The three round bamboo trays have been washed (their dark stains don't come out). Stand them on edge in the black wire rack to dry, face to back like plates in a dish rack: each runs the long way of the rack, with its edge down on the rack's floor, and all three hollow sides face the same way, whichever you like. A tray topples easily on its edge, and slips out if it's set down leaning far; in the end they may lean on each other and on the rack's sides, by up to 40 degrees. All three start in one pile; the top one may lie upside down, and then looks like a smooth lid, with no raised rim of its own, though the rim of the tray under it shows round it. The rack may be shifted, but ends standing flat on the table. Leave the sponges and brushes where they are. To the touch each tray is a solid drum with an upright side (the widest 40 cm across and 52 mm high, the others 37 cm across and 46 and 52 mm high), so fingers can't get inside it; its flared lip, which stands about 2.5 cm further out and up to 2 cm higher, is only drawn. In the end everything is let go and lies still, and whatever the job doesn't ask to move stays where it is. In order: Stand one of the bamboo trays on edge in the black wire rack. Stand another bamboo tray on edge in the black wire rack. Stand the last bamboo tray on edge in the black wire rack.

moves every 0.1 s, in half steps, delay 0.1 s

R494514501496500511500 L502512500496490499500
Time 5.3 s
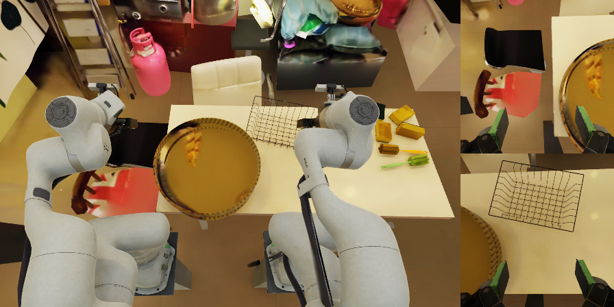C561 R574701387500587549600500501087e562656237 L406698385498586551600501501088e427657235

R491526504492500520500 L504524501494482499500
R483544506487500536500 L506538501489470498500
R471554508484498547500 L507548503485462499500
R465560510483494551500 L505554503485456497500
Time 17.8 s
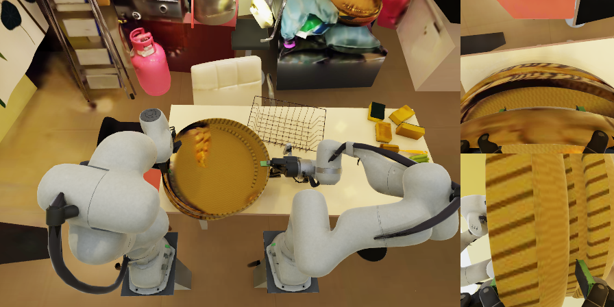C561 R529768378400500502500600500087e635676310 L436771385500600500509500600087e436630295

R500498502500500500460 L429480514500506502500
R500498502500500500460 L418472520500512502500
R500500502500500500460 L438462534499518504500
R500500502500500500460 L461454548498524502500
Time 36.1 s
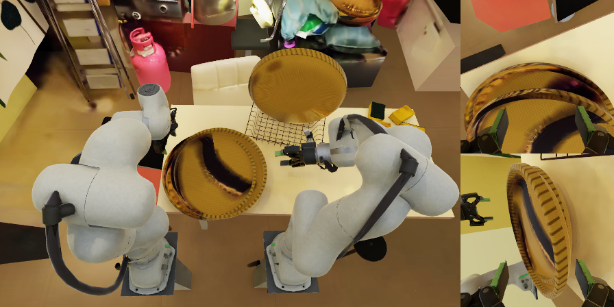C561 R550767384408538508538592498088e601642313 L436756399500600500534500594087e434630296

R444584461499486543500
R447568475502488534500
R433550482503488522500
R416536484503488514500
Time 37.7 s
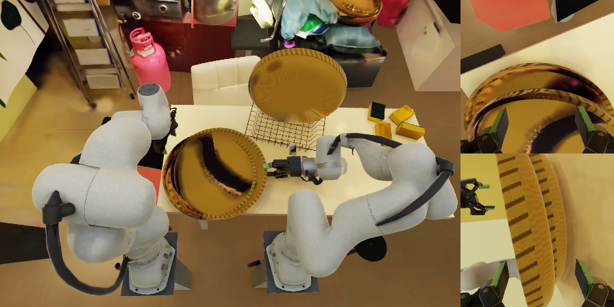C561 R536782382402521504521598500088e627666321 L436756399500600500534500594087e434630296

R436492477499496504500
R441494476499496504500
R443492476
R445494475499498504500
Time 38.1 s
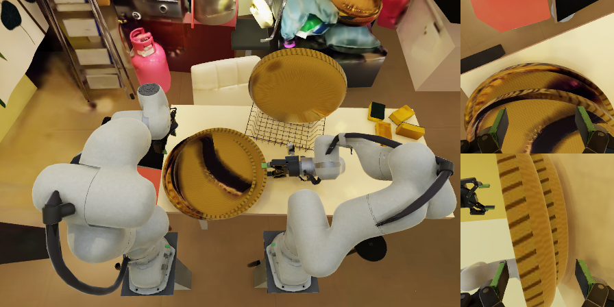C561 R534782382402521503521598500088e627667322 L436756399500600500534500594087e434630296

R445492475499498504500
R452494478
R468494485
R489496494
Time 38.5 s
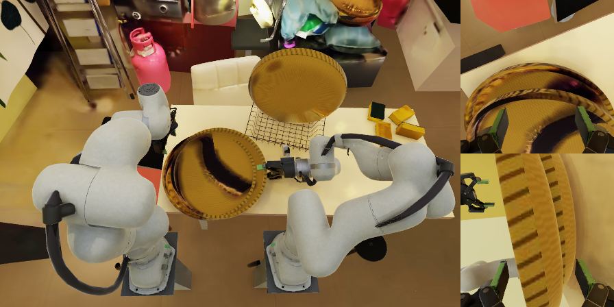C561 R528781379402520501520598500088e627668322 L436756399500600500534500594087e434630296

R502498502
R509498504
R509498504
R507498503
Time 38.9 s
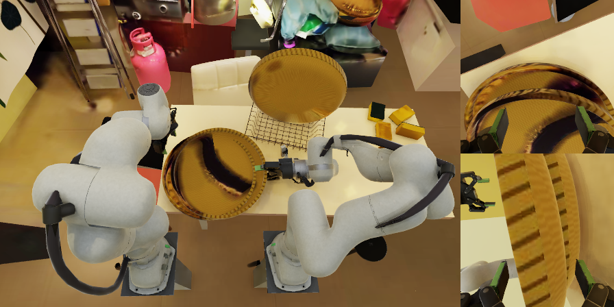C561 R527781379402519502519598499088e628669322 L436756399500600500534500594087e434630296

hold
hold
hold
hold
R500500498500498500460
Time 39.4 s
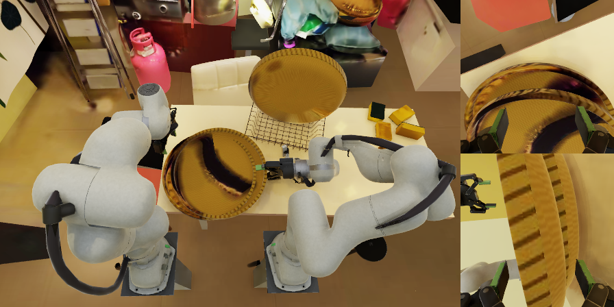C561 R528781379402519503519598499088e629669321 L436756399500600500534500594087e434630296

R500500498500498500460
R500500498500498500460
R500500498500498500460
R500500498500498500460
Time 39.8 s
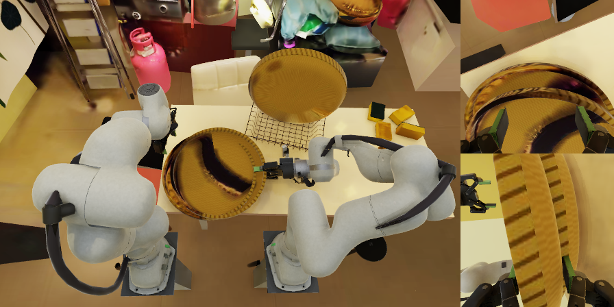C561 R528781379402519503519598499056e629669321 L436756399500600500534500594087e434630296

R500500498500498500460
R500500498500498500460
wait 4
R500470498
R502440498500498498490
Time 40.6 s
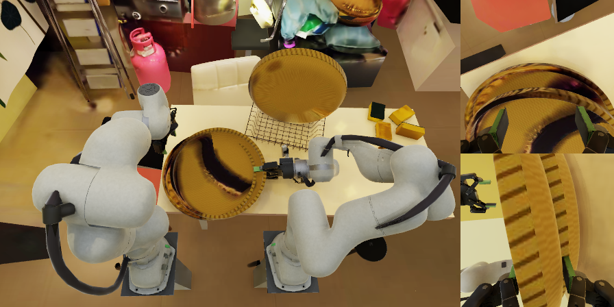C561 R527780379402519503519598500056e628669321 L436756399500600500534500594087e434630296

R502436500
R509420496496502493490
R511412487494502491460
R512402481493504489460e423386421
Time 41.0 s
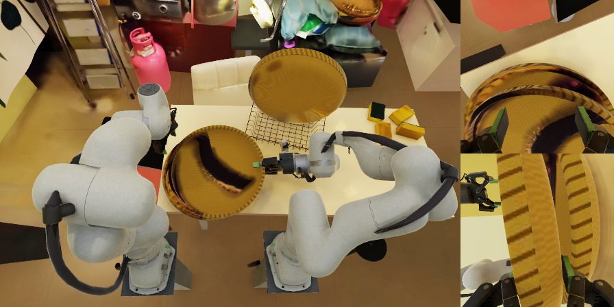C561 R526772381402517501518598503054e626664318 L436756399500600500534500594087e434630296

R511426477492504490460e431404431
R512428479489504486460
R509426486489504486460
R507414492491502486490
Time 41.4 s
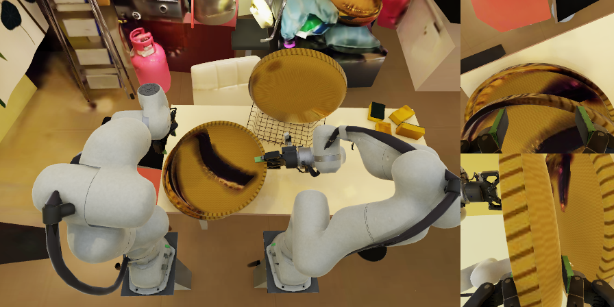C561 R527757381402522501522598504053e617651308 L436756399500600500534500594087e434630296

R507438492489502488490
R509444502489502480490
R507444515488502476490
R507428529490502472490
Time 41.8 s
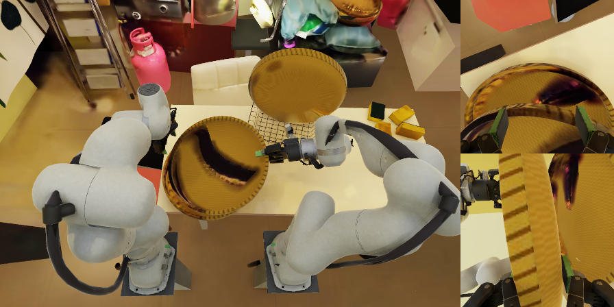C561 R527746382405531498530595505053e607643299 L436756399500600500534500594087e434630296

R506440525491502477490
R513436530490502475490
R520432533492502471490
R522420536491502467490
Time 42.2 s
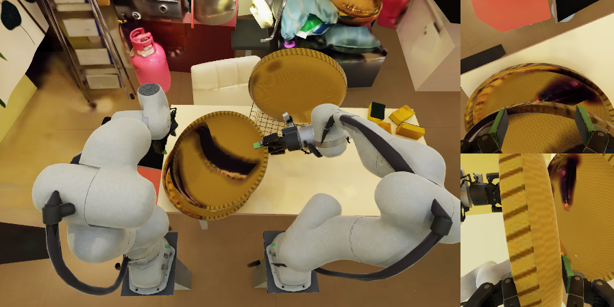C561 R526737386410543497543590503053e599638293 L436756399500600500534500594087e434630296

R521406540492504465490
R522396542494508464490
R523396538495510466490
R526392535495514466490 L497500505
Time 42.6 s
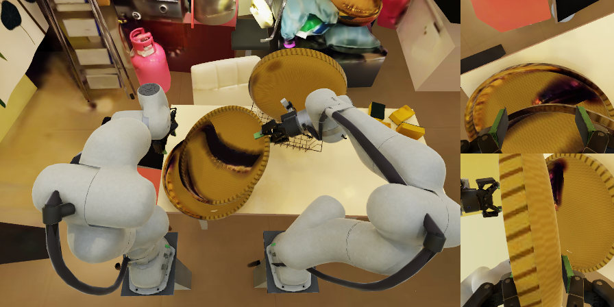C561 R527728391419558495558581501053e594636288 L436756399500600500534500594087e434630296

R530390534495518466490 L492500508500504500500
R529404528495518470490 L490500510
R531404530495524468490 L487502513
R535404529493528467490 L484506518500506498500
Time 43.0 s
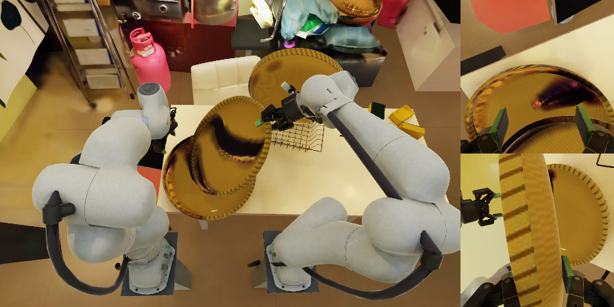C561 R529714397431572498572569496053e591636283 L435755399499600500535500594087e434630296

R532422524494526473490 L487508515499506496500
R534418525493530471490 L486510520499508496500
R539418528491536469490 L484514522497510497500
R545418529491542467490 L485518526497512495500
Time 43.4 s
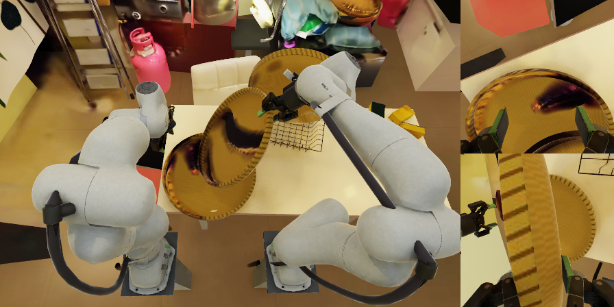C561 R531705400441581502580558487053e588635281 L433754400498600501535500594087e433630297

R548416532489548468490 L486524530497512495500
R548424532489550470490 L487530532496514493500
R551430534487554470490 L487532534497514495500
R551440536488554472490 L489534533499514494500
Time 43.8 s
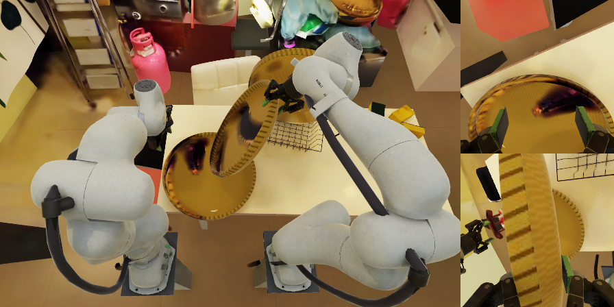C561 R535695402455589508583545467053e584634279 L430755402497600500538501593087e432630299

R552448540488556474490 L489534535501514494500
R553456544487558476490 L493536534501514494500
R553462546487558478490e443482531 L495540532501514494500
R554468547487560478490e444480535 L496542530501514494500
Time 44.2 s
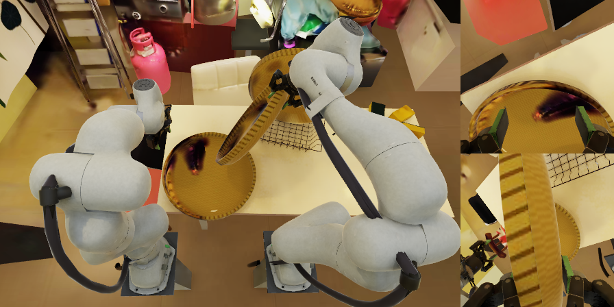C561 R540688404467594512576534445053e580634278 L428757405497600500541502591087e430630304

R556470549487560480490 L498544529501514494500
R556474549488560482490 L498544529501514494500
R556476551488560484490 L500544529501514494500
R558478551488560484490 L502546526501514494500
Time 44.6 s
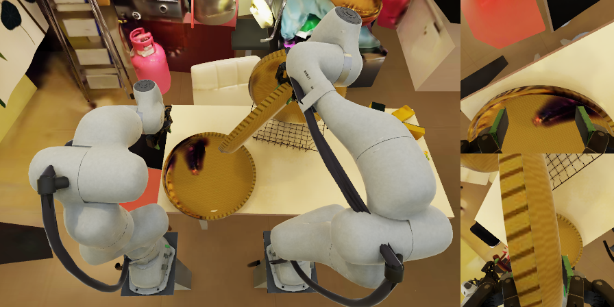C561 R545685408477596513561525425053e574632281 L427761407497600500545502589087e427630308

R559480552488562484490 L505546523499512494500
R559484554489562486490 L507548523499512494500
R560486556491562486490 L509548521501512494500
R561490560491560486490 L509548523501512494500
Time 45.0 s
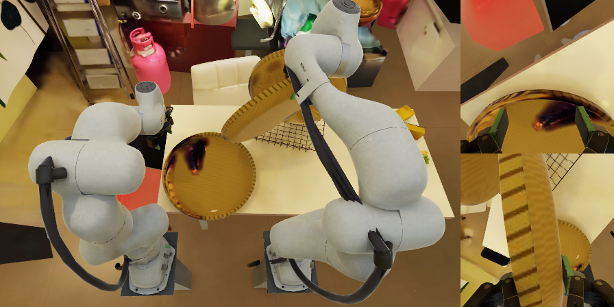C561 R551683412485598512539517410053e571631285 L428765409497600499549502587087e425631312

R563492562491560488490 L509548521501512494500
R564496568491560488490 L510548518501510494500
R566498574491562488490 L512548516501510494500
R565502580491558488490 L514548515501508494500
